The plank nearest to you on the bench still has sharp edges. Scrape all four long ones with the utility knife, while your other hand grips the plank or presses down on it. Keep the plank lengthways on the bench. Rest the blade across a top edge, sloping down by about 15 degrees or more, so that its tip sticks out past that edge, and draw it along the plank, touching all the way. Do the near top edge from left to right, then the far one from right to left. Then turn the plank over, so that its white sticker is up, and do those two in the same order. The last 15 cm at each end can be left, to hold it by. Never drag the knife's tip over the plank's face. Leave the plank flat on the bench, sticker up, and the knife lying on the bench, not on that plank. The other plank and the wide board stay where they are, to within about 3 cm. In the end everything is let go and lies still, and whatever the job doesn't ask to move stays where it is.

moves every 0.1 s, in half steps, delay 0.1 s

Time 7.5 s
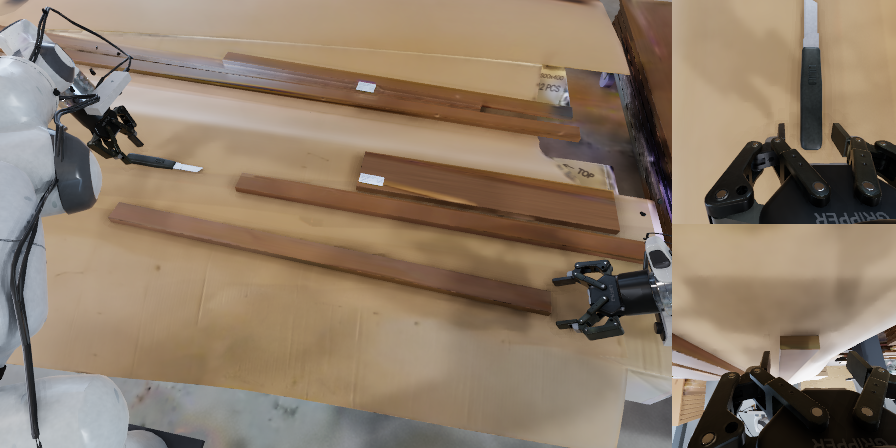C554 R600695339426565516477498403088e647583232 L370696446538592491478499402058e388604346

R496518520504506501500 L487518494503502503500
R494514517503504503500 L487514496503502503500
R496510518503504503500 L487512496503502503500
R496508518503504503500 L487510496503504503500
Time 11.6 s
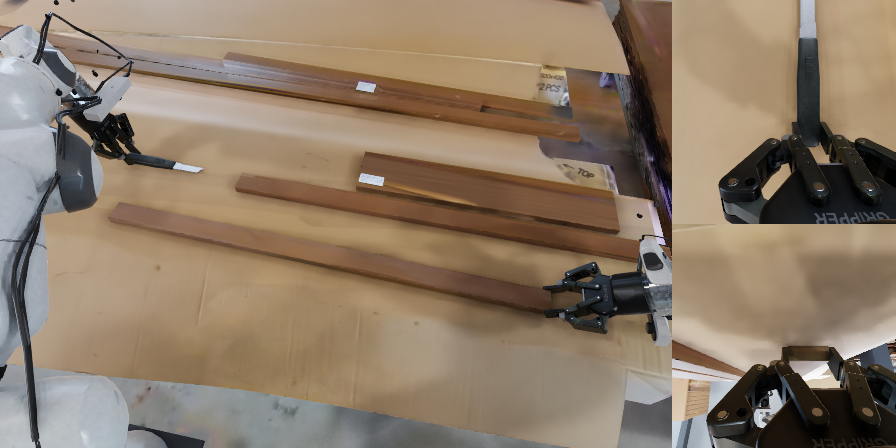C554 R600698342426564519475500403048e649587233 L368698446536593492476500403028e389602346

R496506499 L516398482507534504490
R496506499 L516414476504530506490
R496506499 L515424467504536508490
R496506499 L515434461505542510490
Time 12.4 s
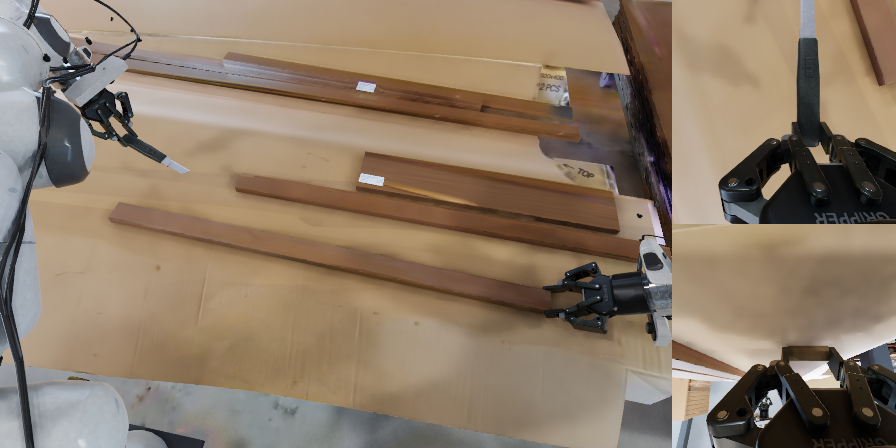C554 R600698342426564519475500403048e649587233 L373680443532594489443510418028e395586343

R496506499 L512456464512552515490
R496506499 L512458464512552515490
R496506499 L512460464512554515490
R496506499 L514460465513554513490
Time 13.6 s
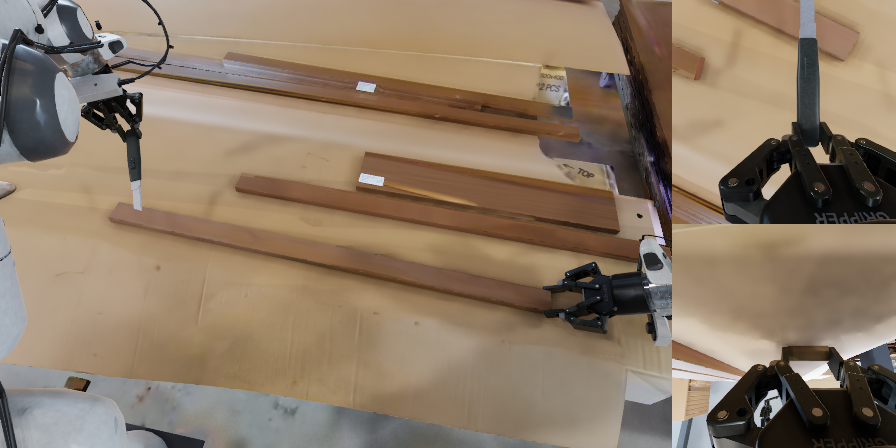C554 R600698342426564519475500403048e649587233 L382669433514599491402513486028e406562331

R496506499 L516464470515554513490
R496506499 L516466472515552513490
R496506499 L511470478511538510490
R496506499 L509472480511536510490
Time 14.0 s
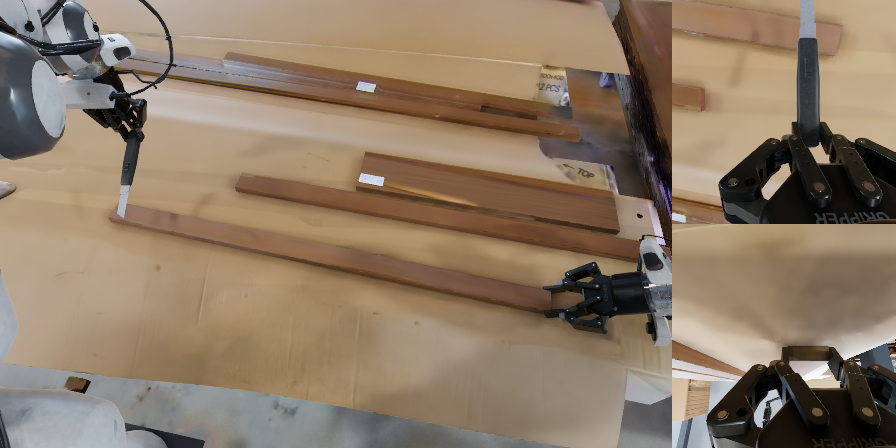C554 R600698342426564519475500403048e649587233 L385667430509599495401510512028e408556325

R496506499 L506472483510534509490
R496506499 L505474485511534510490
R496506499 L507472485511534510490
R496506499 L507472485511534510490
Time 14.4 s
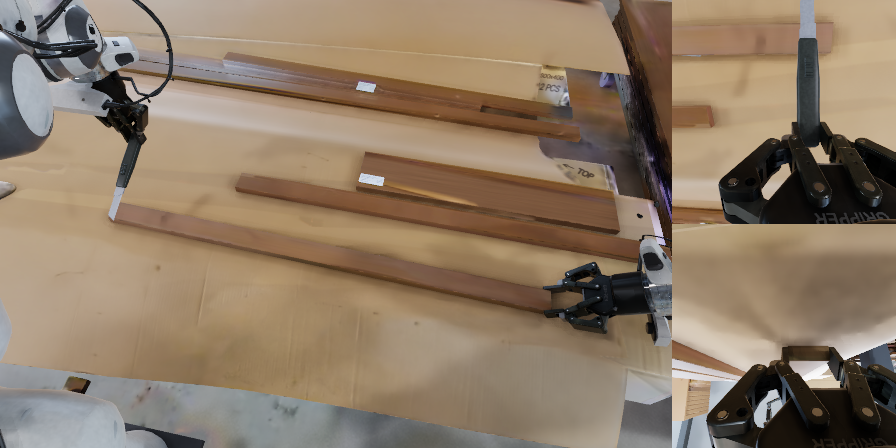C554 R600698342426564519475500403048e649587233 L387666428507600498404508529028e408553322

R496506499 L509470484511536510490
R496506499 L506472489510528509490
R496506499 L501474492508518509490
R496506499 L497476497506510508490
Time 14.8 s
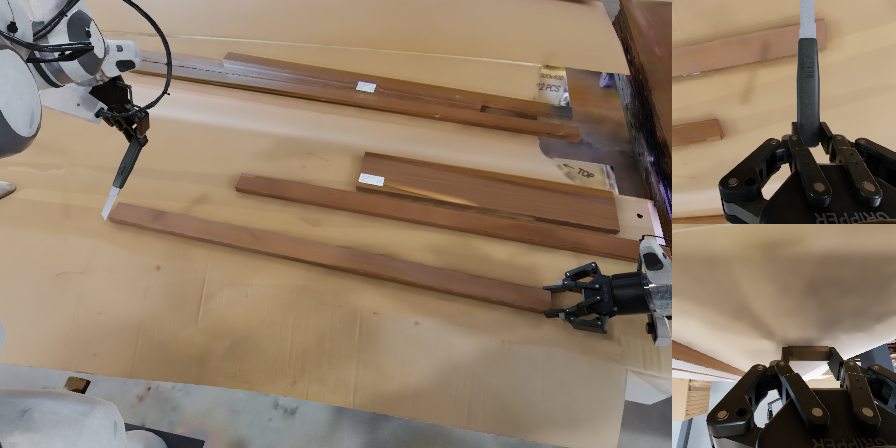C554 R600698342426564519475500403048e649587233 L389665426506600501410505543028e409550318

R496506499 L494478500504506508490
R496506499 L495480503504504508490
R496506499 L494480504504504508490
R496506499 L497482503504502506490
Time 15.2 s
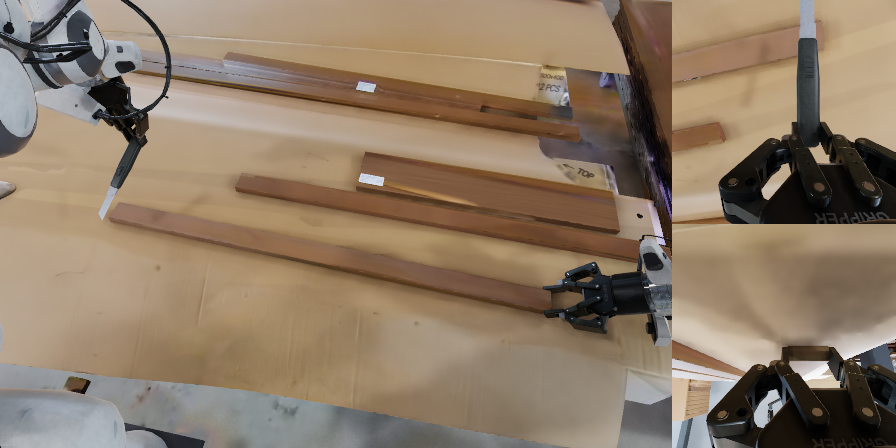C554 R600698342426564519475500403048e649587233 L388664425504600501411503545028e409549317

R496506499 L499486502
R496506499 L500492500
R496506499 L501498498
R496506499
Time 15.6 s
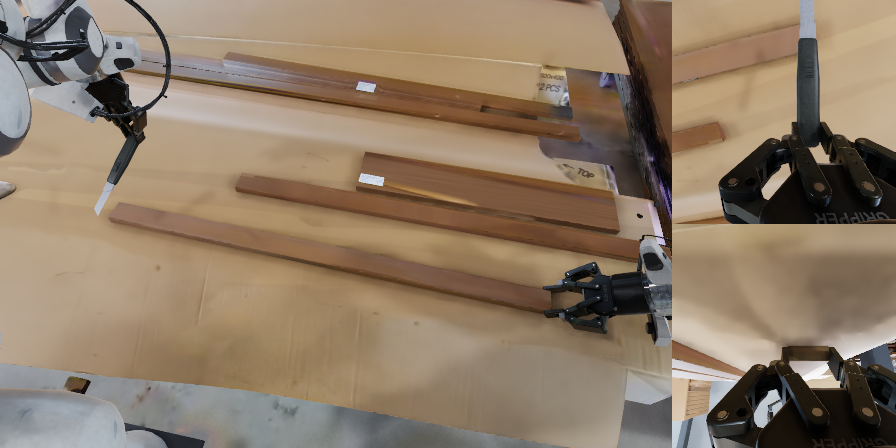C554 R600698342426564519475500403048e649587233 L388662425503600503412501547028e409548316

R496506499 L499504502
R496506499 L499504502
R496506499
R496506499
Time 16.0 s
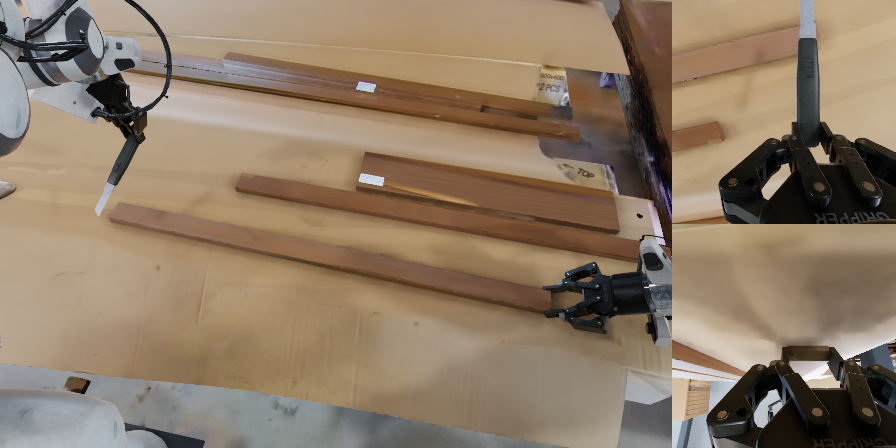C554 R600698342426564519475500403048e649587233 L388662425503600503411501546028e409548316

R496506499
R496506499
R496506499
R496506499
R496506499 L506526500
R496506499 L515548499497500501490
R496506499 L525570496
R496506499 L531582496
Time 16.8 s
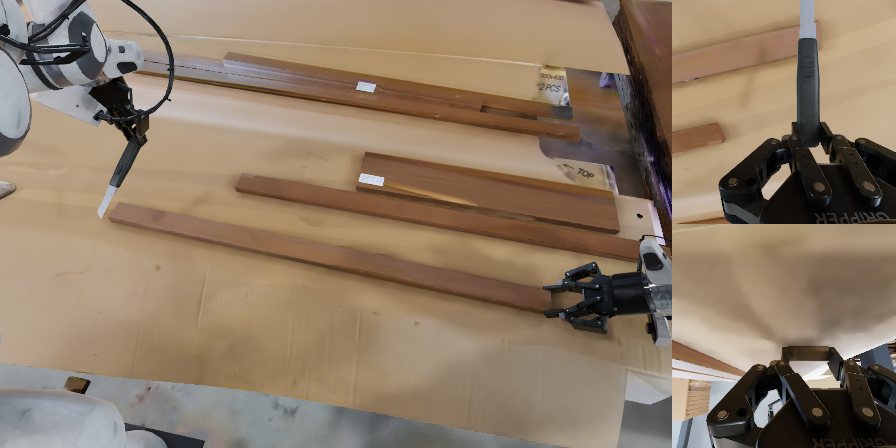C554 R600698342426564519475500403048e649587233 L389664425502600503411501545028e409548316

R496506499 L537584496
R496506499 L542580495
R496506499 L556564491501498498490
R496506499 L569552489504496495490
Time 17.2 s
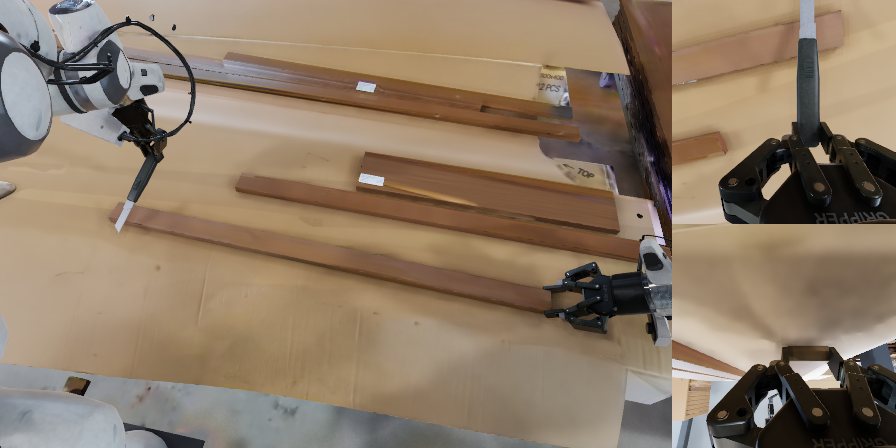C554 R600698342426564519475500403048e649587233 L395676423502600502411500546028e411551319

R496506499 L578532486513496487490
R496506499 L584518482521494482490
R496506499 L590506475517494480490
R497506497 L594494466510494482490
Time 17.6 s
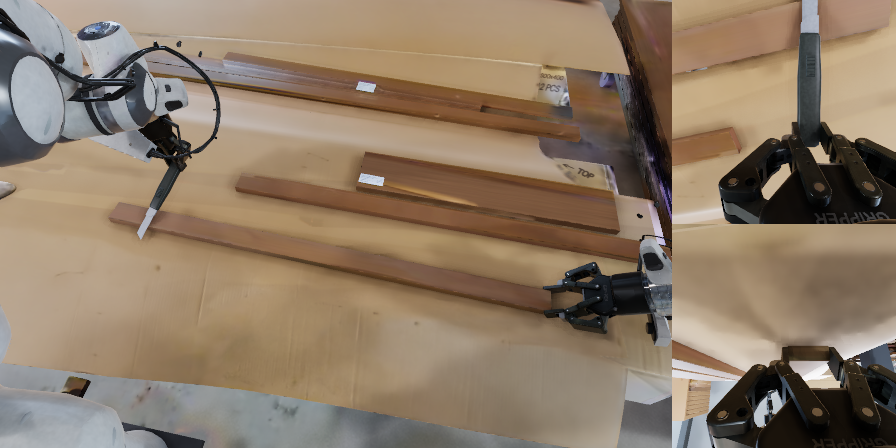C554 R600698342426564519475500403048e649587233 L407682422505600508410501545028e413551320

R496506499 L590486464505496485490
R496506499 L591484467504494487490
R496506499 L593486468504492489490
R496506499 L586488470504492489490
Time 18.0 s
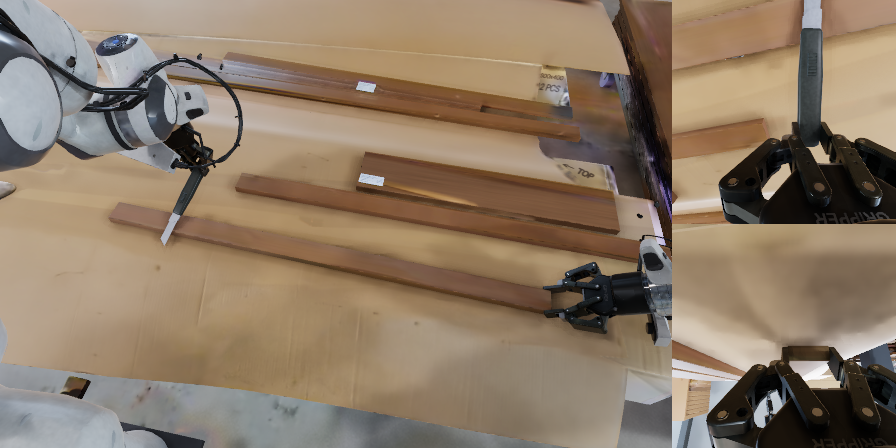C554 R600698342426564519475500403048e649587233 L421682419510599512410504544028e415549317

R496506499 L588490468502492488490
R497506497 L588490468502492488490
R496506499 L583490471502492488490
R496506499 L586488470502492488490
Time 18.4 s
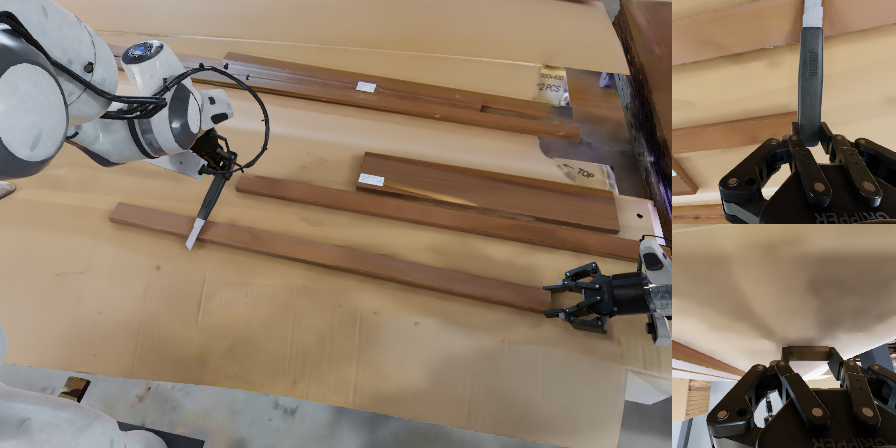C554 R600698342426564519475500403048e649587233 L434682415513598513410506542028e419548315

R496506499 L586488470502490488490
R496506499 L582488470502490488490
R496506499 L584488469502490488490
R496506499 L586490470502492488490
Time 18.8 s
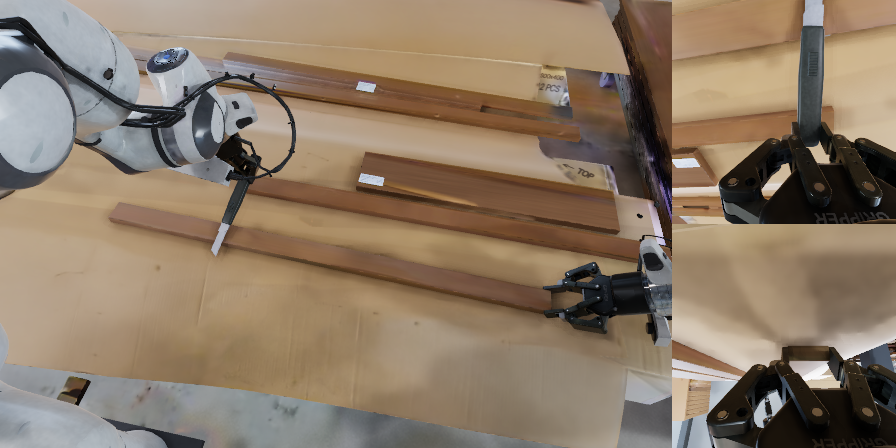C554 R600698342426564519475500403048e649587233 L448682412516598515409509540028e422547313

R496506499 L582490470501492490490
R496506499 L583490471501492490490
R497506497 L585490471501490490490
R497506497 L581490472501490490490
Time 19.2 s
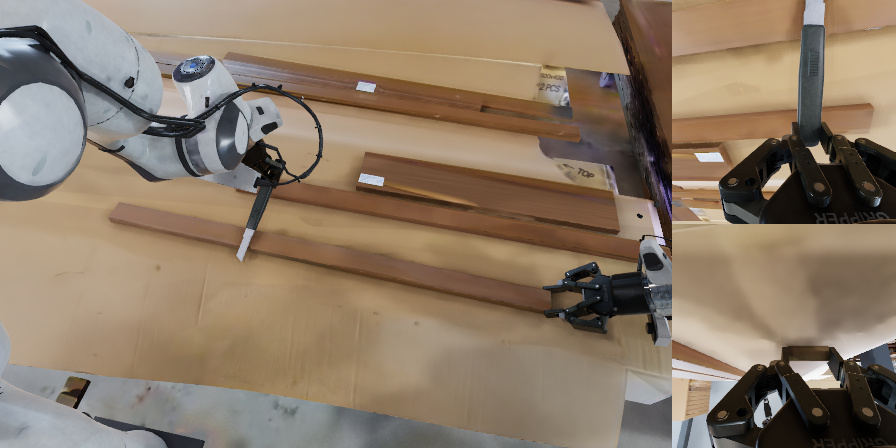C554 R600698342426564519475500403048e649587233 L461682409519597517409511539028e425547312

R496506499 L583490473502490488490
R496506499 L583492473502492488490
R496506499 L578494473501492490490
R497506497 L580496474501490490490
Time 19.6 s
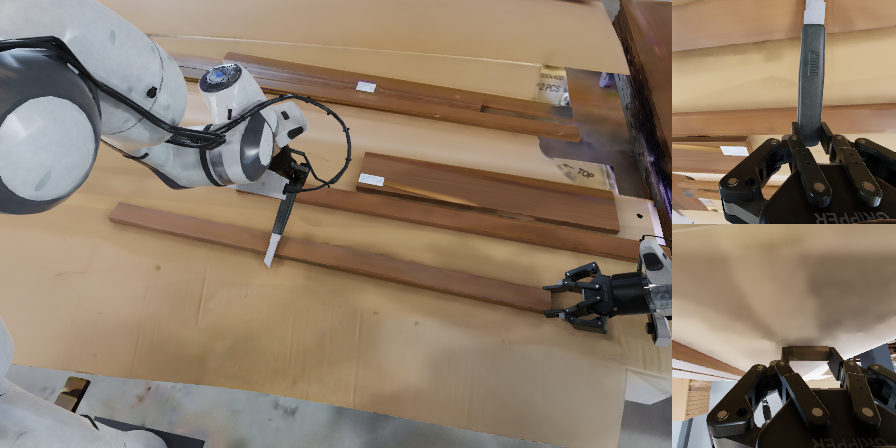C554 R600698342426564519475500403048e649587233 L475681405522596519408514537028e429547310

R496506499 L582498475501490490490
R496506499 L579500478501490490490
R496506499 L581504478501490490490
R496506499 L585506480501490490490
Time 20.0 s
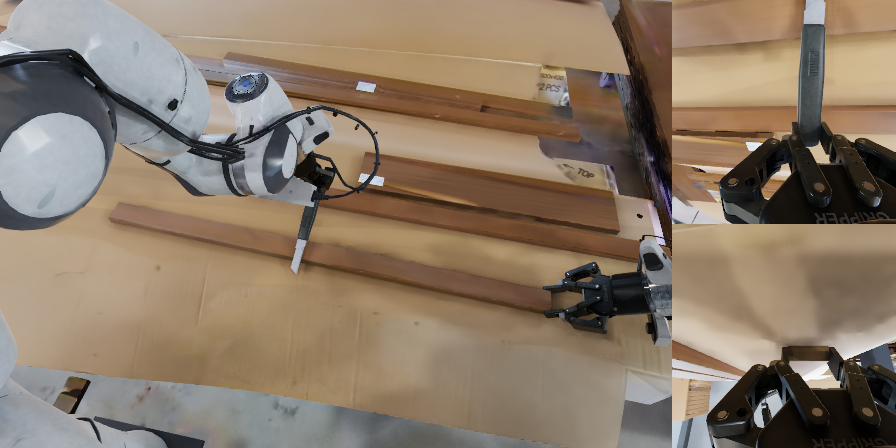C554 R600698342426564519475500403048e649587233 L488680400525594521408517535028e432547309

R497506497 L580510482501490492490
R496506499 L585512484501490492490
R496506499 L587512487501490492490
R497506497 L582512494503492492490
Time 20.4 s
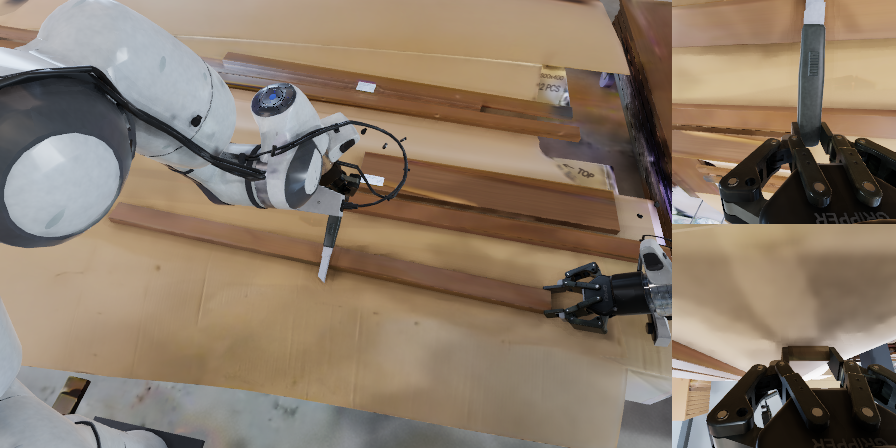C554 R600698342426564519475500403048e649587233 L501679395528593523408520533028e437547307

R496506499 L587512499503492492490
R496506499 L588514502503492492490
R496506499 L585514505503492492490
R496506499 L587514504503492492490
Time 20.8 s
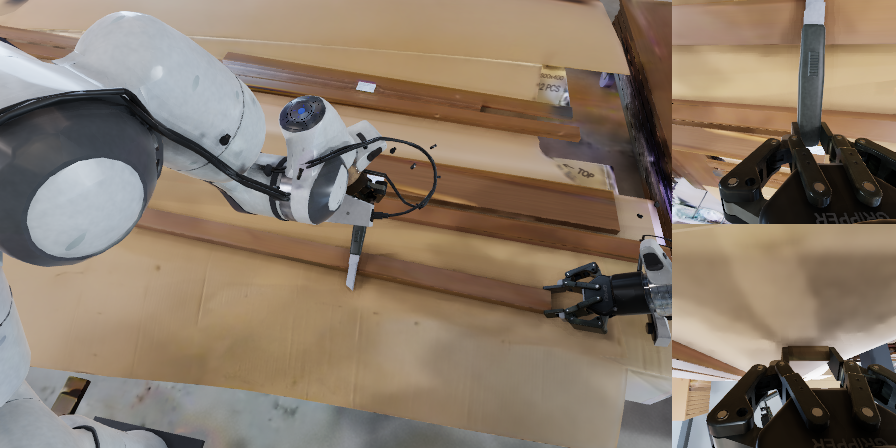C554 R600698342426564519475500403048e649587233 L514679391531592525408523531028e442549306

R497506497 L592514503504490493490
R497506497 L587514504504490495490
R496506499 L590514502504492495490
R496506499 L594514502504492495490
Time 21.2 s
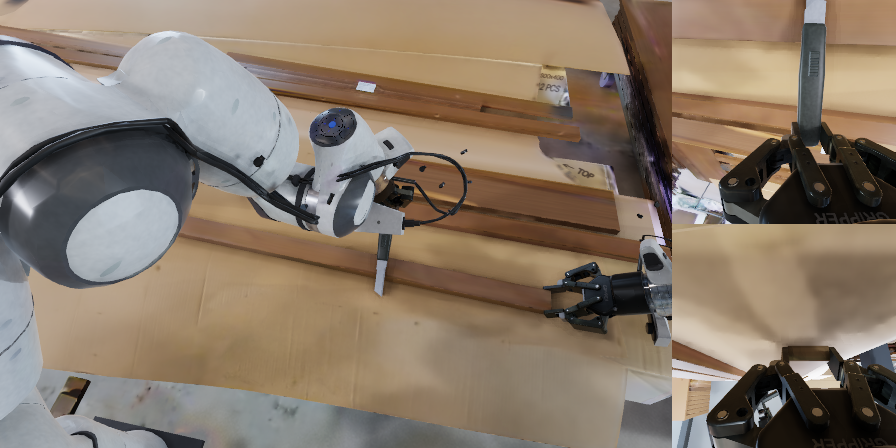C554 R600698342426564519475500403048e649587233 L527679387534590528408526528028e448552304

R496506499 L587514504504492495490
R497506497 L589516504506492496490
R497506497 L591516505506492496490
R497506497 L589516506506492496490
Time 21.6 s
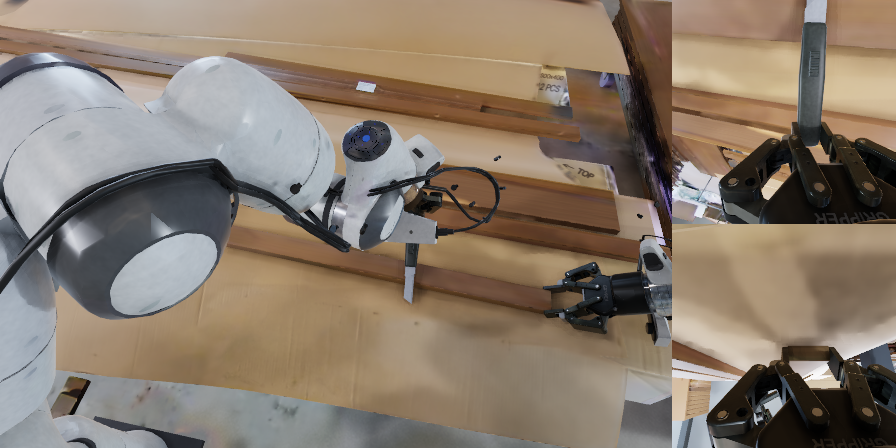C554 R600698342426564519475500403048e649587233 L540679383536588530408529526028e456555301

R496506499 L593514506506494494490
R496506499 L595514506508494494490
R496506499 L590514507508492494490
R497506497 L593514506508492496490
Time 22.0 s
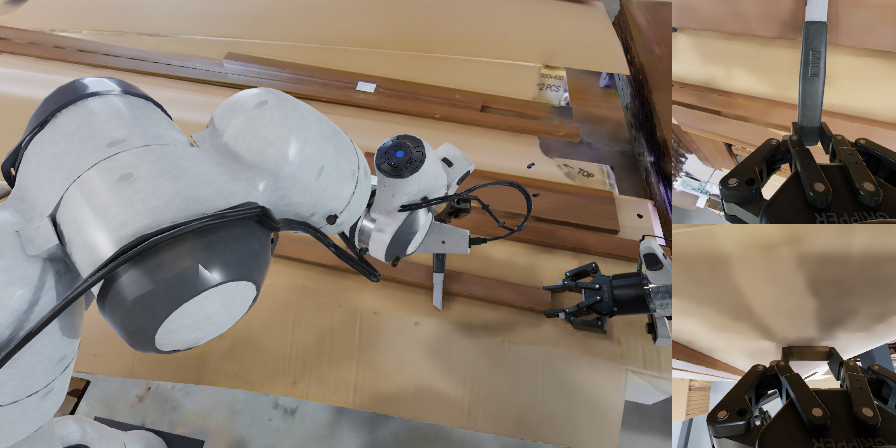C554 R600698342426564519475500403048e649587233 L553679380538587533408531524028e463559298

R496506499 L598514503508492494490
R497506497 L594514504508494496490
R497506497 L596514504508492496490
R497506497 L597514505509492497490
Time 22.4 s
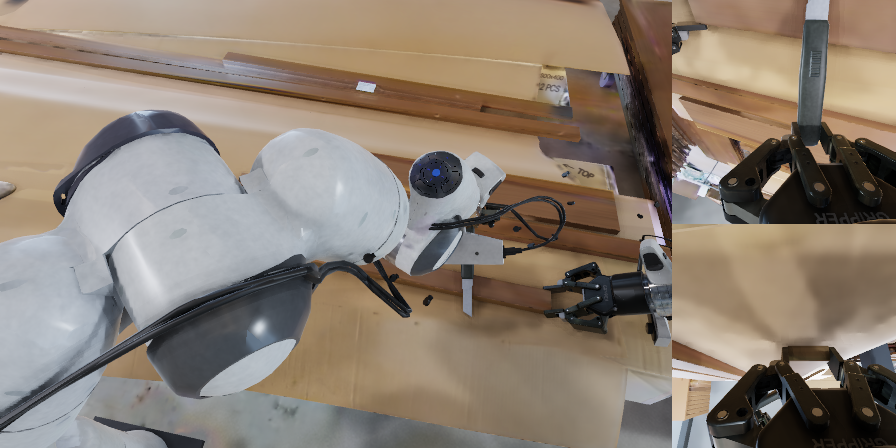C554 R600698342426564519475500403048e649587233 L566679376540584536409534522028e470565293

R496506499 L594514504508492496490
R497506497 L578492501506510502490
R496506499 L561470499504526508490
R496506499 L534456499503538511490
